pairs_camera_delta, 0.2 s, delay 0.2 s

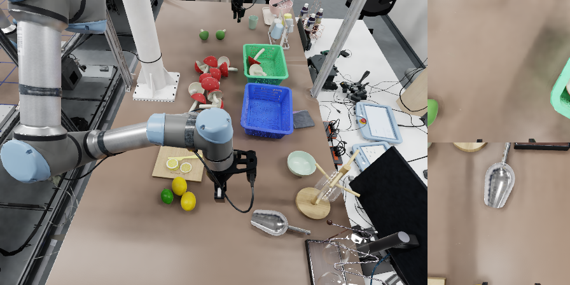R 27 152 725, 8 62 78, -8 78 -62, 52. L 154 -818 1523, -1 58 82, 44 74 -52, 52. Camera 1011, 1 -58 -82

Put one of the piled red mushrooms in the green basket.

R: position x=+0 y=-1 z=+0 rotation rx=+0.0 ry=+0.0 rz=-0.1 grip=-1 | L: position x=+11 y=+120 z=-6 rotation rx=+3.2 ry=+3.8 rz=+7.5 grip=+1
